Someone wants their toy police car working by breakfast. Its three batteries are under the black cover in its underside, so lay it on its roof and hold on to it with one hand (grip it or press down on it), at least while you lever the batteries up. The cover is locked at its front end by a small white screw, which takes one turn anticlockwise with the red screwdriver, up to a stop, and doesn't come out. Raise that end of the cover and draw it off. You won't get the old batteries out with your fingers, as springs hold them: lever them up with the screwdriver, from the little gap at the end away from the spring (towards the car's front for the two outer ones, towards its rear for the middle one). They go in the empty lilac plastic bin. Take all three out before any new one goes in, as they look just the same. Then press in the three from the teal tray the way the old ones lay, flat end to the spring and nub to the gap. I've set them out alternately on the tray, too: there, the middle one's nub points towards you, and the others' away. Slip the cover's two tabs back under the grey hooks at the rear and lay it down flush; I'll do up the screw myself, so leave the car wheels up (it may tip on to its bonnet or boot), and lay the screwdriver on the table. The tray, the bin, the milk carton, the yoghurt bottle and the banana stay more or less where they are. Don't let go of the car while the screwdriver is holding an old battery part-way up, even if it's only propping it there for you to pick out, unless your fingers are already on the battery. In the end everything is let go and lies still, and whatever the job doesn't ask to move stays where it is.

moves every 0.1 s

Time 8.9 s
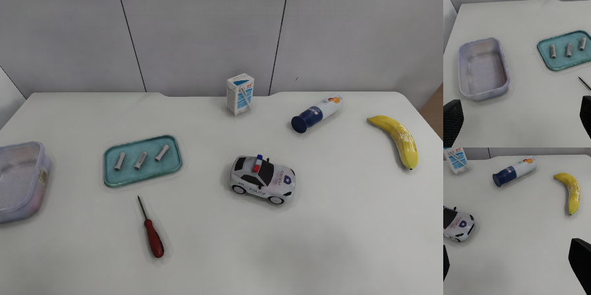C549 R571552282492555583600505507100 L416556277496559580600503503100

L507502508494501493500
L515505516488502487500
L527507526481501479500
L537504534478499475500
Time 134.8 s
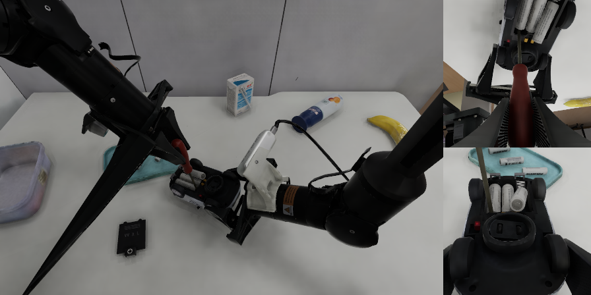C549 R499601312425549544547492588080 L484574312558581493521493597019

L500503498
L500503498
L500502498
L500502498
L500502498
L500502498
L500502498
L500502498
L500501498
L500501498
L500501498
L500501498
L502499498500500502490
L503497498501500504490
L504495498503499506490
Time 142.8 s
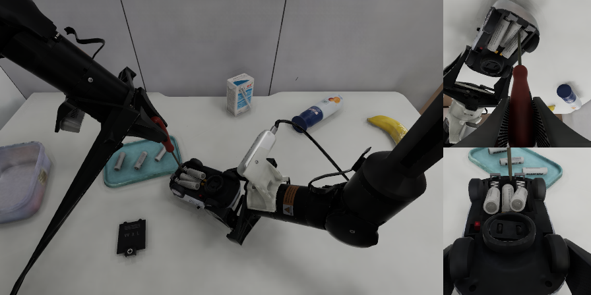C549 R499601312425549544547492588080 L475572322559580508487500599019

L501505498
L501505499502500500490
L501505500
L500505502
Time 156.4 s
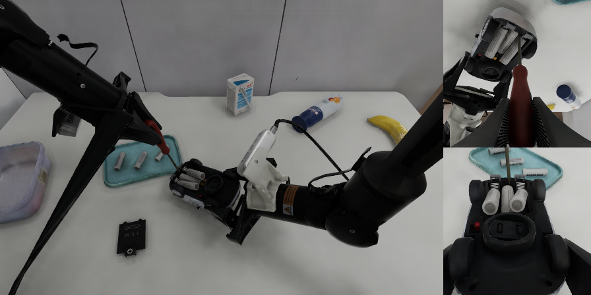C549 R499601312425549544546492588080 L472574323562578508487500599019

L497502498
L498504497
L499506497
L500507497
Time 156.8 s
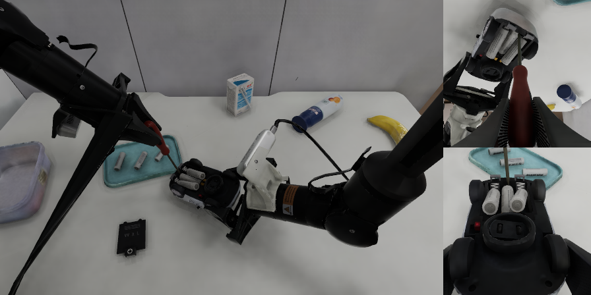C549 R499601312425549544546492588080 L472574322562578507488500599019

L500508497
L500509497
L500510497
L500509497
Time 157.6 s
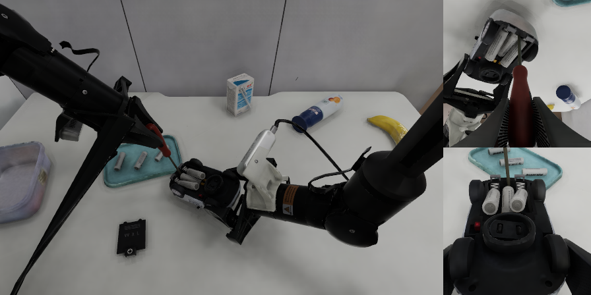C549 R499601312425549544547492588080 L472576322562578508487500599019

L499505497
L499505497
L499504497
L499504498
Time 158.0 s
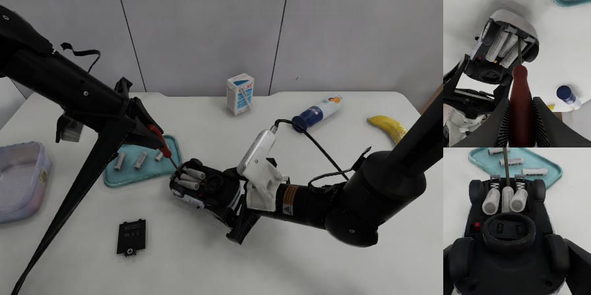C549 R499601312425549544547492588080 L472576322562578508487500599019

L498503498
L498503498
L499503498
L499502499
L499502499
L499501499
L499501499
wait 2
L501499500499499502490
L502497501498499502490
L501495502497499501490
L500494503497500499490
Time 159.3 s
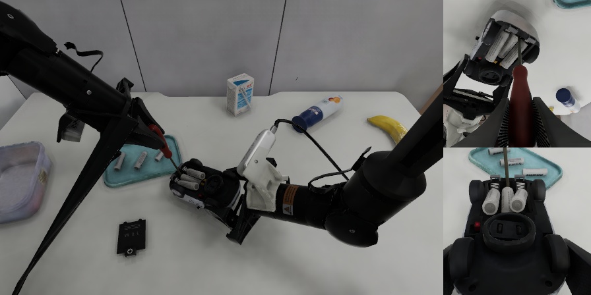C549 R499601312425549544547492588080 L473576322561579508486502599019

L497493503497501496490
L496492503496501494490
L495491504496502492490
L495490504497502492490
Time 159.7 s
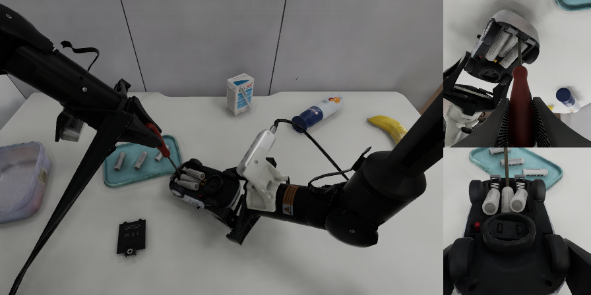C549 R499601312425549544546491588080 L471577323565576504486507599019

L497490502498502494490
L500489501500502496490
L502489501501502497490
L503489501501501497490
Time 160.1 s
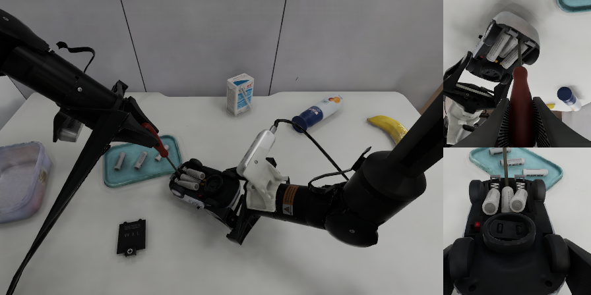C549 R499601312425549544546491588080 L470577324566575502486509599019

L503489501501501497490
L503489501501501497490
L503489501
L503491501
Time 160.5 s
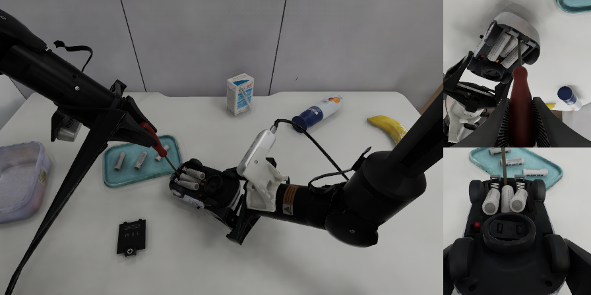C549 R499601312425549544546491588080 L469577323567574501487510599019

L504492501
L504493501
L504493501
L503494501
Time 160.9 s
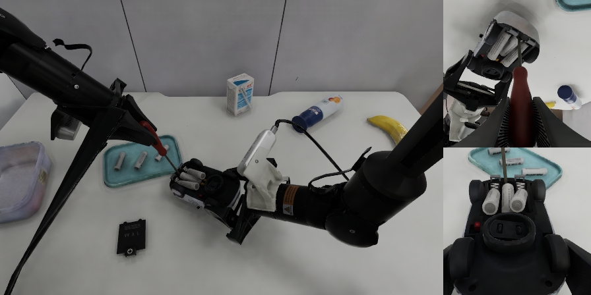C549 R499601312425549544547492588080 L469576324567574502487509599019

L503495500
L503496500
L502497500
L502498500
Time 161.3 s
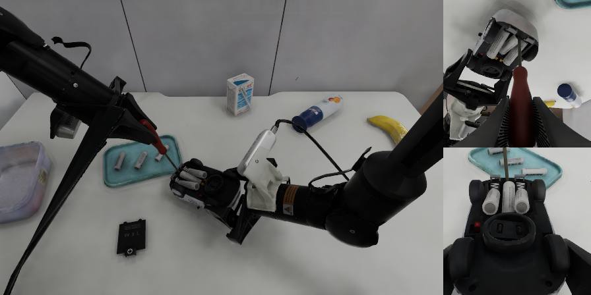C549 R499601312425549544547492588080 L469575324567574502488508599019

L502498500
L502499499
L502499499
hold
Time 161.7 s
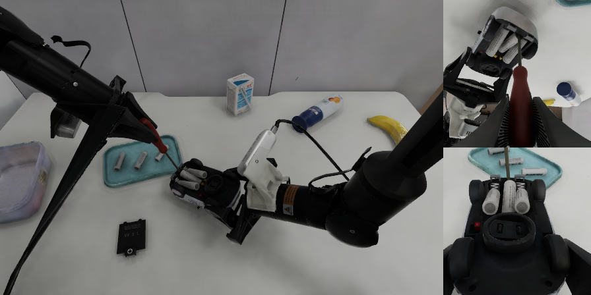C549 R499601312425549544547492588080 L470575324568574503487508599019

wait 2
L500500500
L499500501500500501490
L498499501
L497499502500500502490
L497500501
L497501501
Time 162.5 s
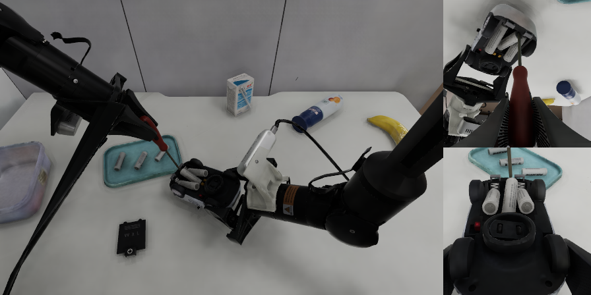C549 R499601312425549544547492588080 L470574325568574503488508599019

L496500501
L495499501
L495497501
L494495501
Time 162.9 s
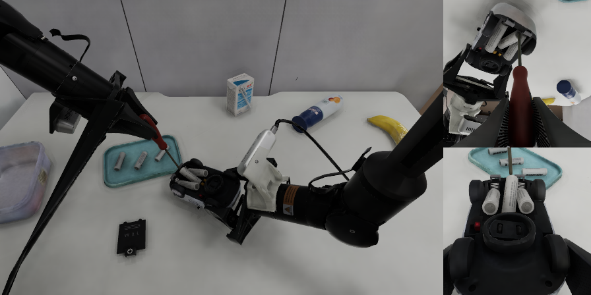C549 R499601312425549544547492588080 L470573325567574502488508599019

L493490501
L492486501
L492491501
L493497502
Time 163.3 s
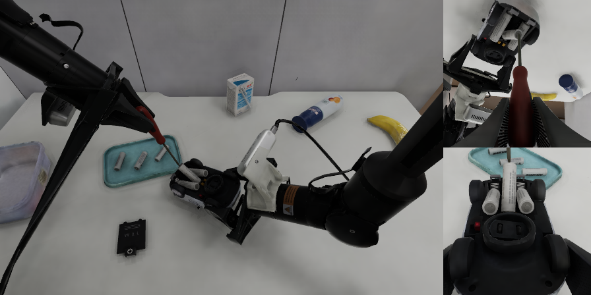C549 R499601312425549544547492588080 L470568324568573501489509599019

L492503504
L492504505501498503490
L492504506501498503490
L492504506501498503490
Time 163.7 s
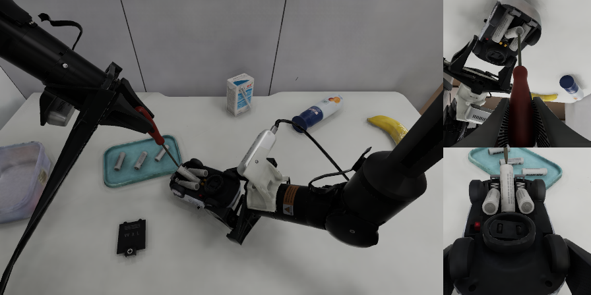C549 R499601312425549544547492588080 L469568323568574500489510599019

L494503505
L495502505
L496502505
L497501505
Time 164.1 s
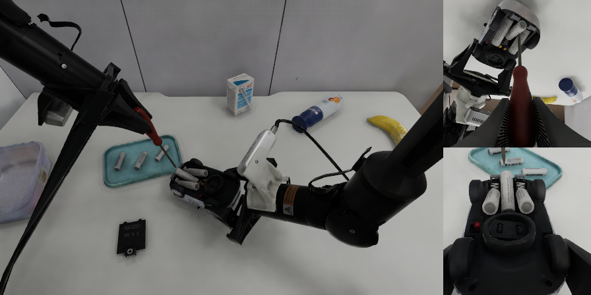C549 R499601312425549544547492588080 L468569324567574501489509599019

L499501504
L500501503
L500501502
hold
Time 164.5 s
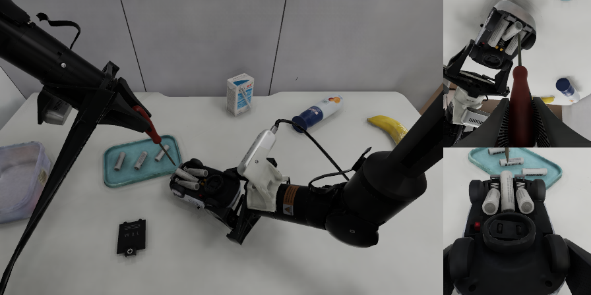C549 R499601312425549544547492588080 L468569325566575502488508599019

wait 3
L498495502503501501490
L495489505506502502490
L488496514517505507490
L481505521526508511490
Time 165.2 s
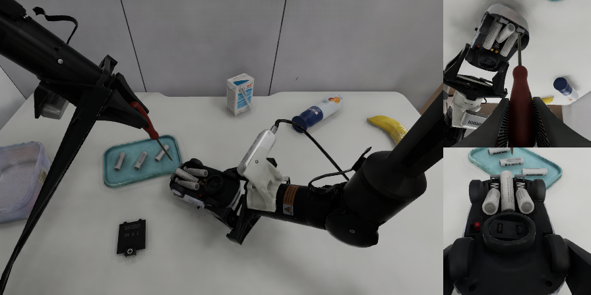C549 R499601312425549544547492588080 L466568327564577507491499600019

L475517529533510515490
L471526532534511518490
L468531534534512521490
L467532535533512522490
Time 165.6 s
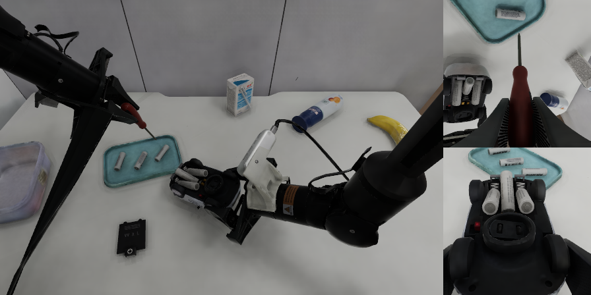C549 R499601312425549544547492588080 L457576338550581530506462592019

L465536535531512525490
L464539534529511527490
L463539532526510530490
L462537530523510532490
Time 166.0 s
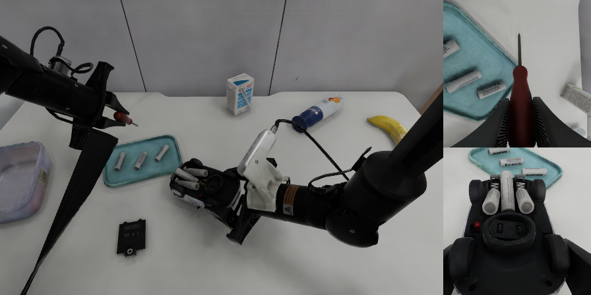C549 R499601312425549544547492588080 L445588349531581551532441574019

L462531528520509535490
L464526526518508537490
L470518523514506534490
L477512515508505528490
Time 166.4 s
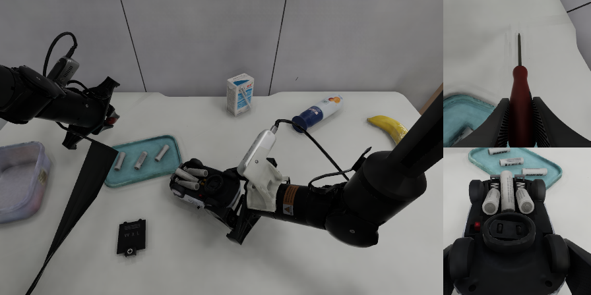C549 R499601312425549544547492588080 L434596358506577564559445560019

L476512513506504529490
L473512515504503533490
L469510520505504538490
L468507521503504541490
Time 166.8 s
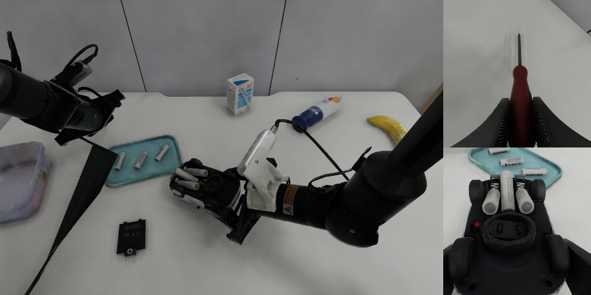C549 R499601312425549544547492588080 L425601363482572567577468555019

L468507519501503541490
L475511515500503533490
L481516510499502524490
L490521506500502513490
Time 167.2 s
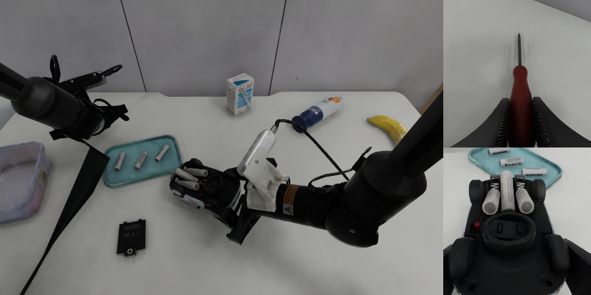C549 R499601312425549544547492588080 L417607367461564567585497553019

L497523505501502507490
L501518504502501503490
L502516502
L503513499
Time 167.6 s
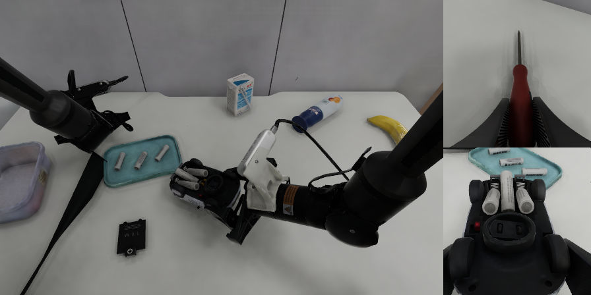C549 R499601312425549544547492588080 L415611369458559569585499552019

L503510497
L504509496
L504508496497502500490
L503508496497502500490
L503508496497502500490
L503508496
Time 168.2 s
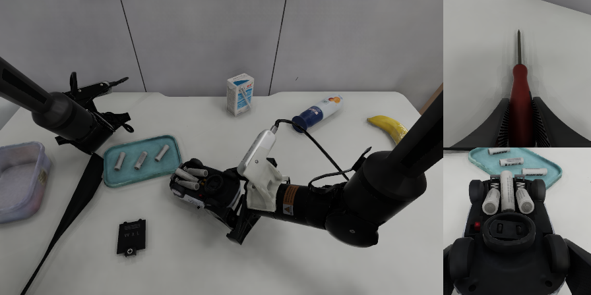C549 R499601312425549544547492588080 L415612369458559569585499552019

L503507496
L503506497
L503506497
L503505497
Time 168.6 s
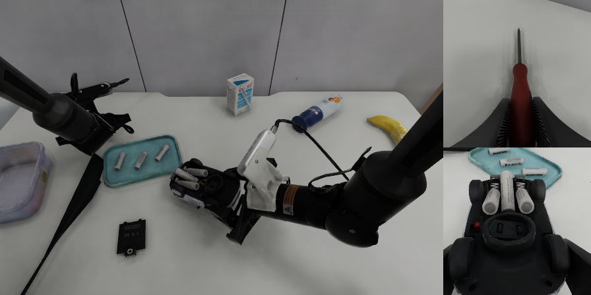C549 R499601312425549544547492588080 L415612369458559569585500552019

L502504497
L502503498
L502502498
L502502498
L501502498
hold
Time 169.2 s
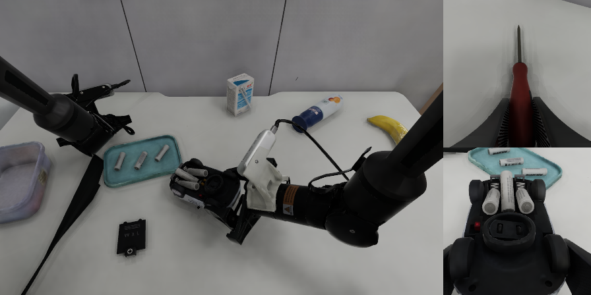C549 R499601312425549544547492588080 L416613368459560569586500551019

hold
hold
hold
hold
L499499501501499500526
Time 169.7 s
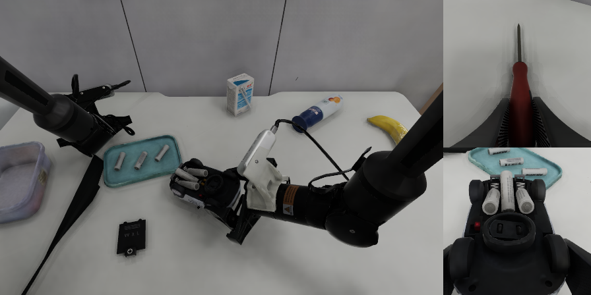C549 R499601312425549544547492588080 L416614368459561568586500551021

L499499501501499500526
L498497501501499500521
L495492504503498501500
L495492504503498501500
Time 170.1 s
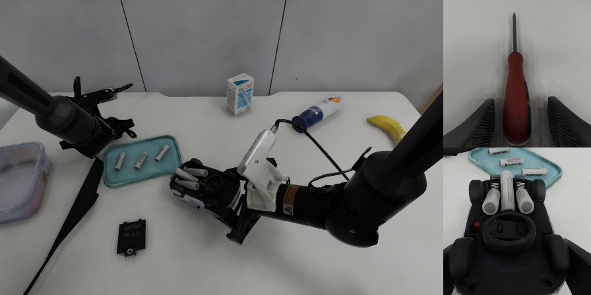C549 R499601312425549544547492588080 L418615367461563567587500550044

L495492504503498501500
L495493504503498501500
L498478500503499501500
L501464496
L513460489501503490500
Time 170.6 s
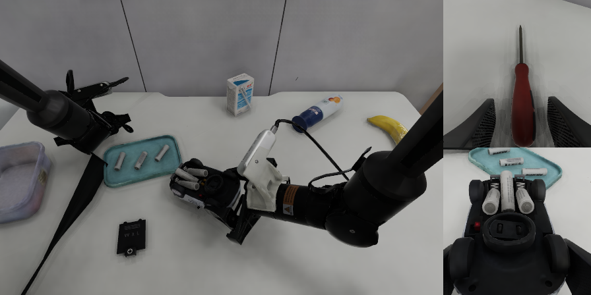C549 R499601312425549544547492588080 L417609366460561568586499552044

L527464483500508479500
L544477477497512468500
L554485473494513462500
L559490470489512462493
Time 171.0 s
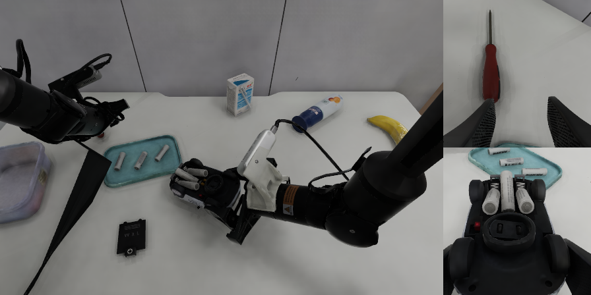C549 R499601312425549544547492588080 L429600359489572569585471544043

L560492468485510465493
L559491467481506470491
L553491471484505476494
L541491477485502485500
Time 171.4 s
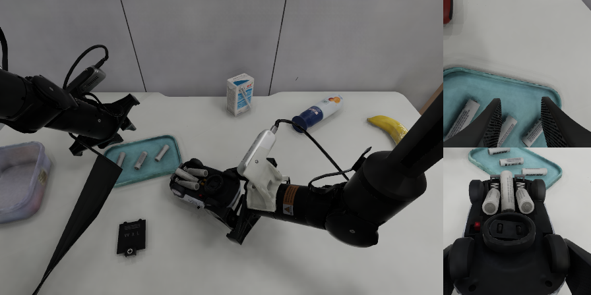C549 R499601312425549544547492588080 L446599350518581555574452547033

L543487476483500489494
L548484472479497490494
L556481463474493492494
L559480458472490495500
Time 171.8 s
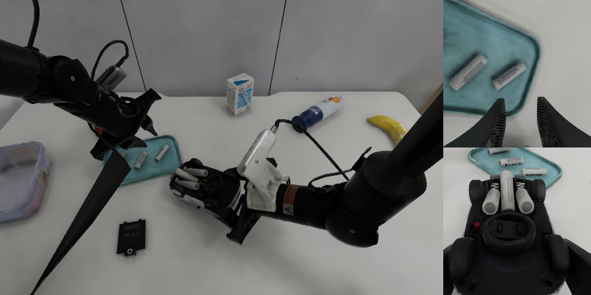C549 R499601312425549544547492588080 L462595341526589537566456561026

L560481455471487499500
L560483454472484502500
L555493455473483505500
L550500457474482507500
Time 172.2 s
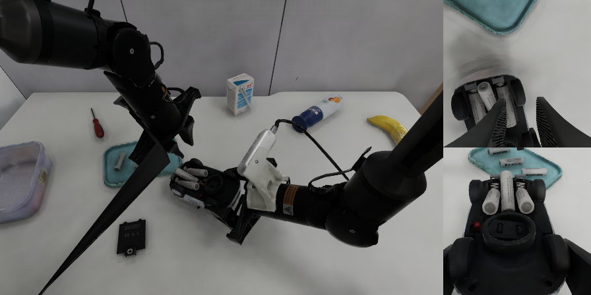C549 R499601312425549544547492588080 L483590327522597513553477582025

L534510469481486507500
L520518480487491506500
L508514490494496504500
L503507495497499502500
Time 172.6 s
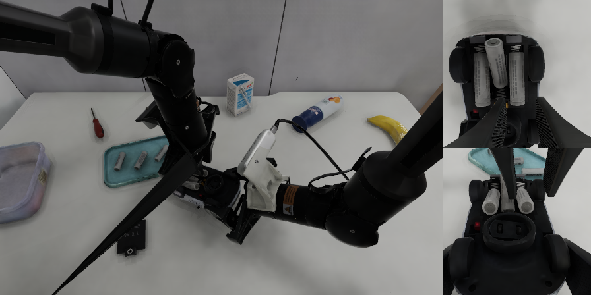C549 R499601312425549544547492588080 L490595321516599502544491589025

L502500498
L502499499
L501499499
L501499499
L501499499
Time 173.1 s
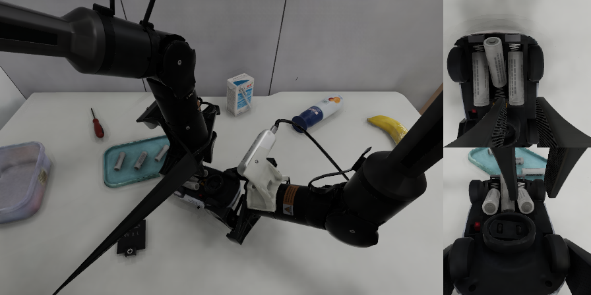C549 R499601312425549544547492588080 L490594322517599502544491589025

L501499498
hold
hold
hold
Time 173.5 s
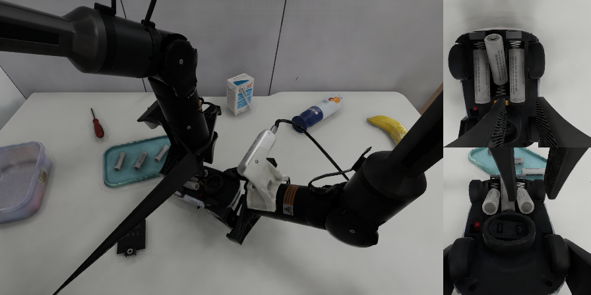C549 R499601312425549544547492588080 L491594321516599501545491589025

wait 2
L499507500
L499514499
L499517500
L500518500
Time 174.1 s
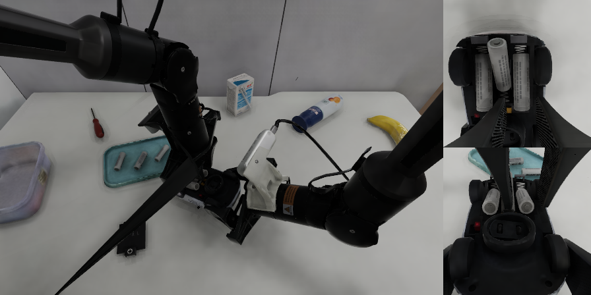C549 R499601312425549544547492588080 L490597321515599500545493589025

L500512501
L500507501
L500503500
L500503500
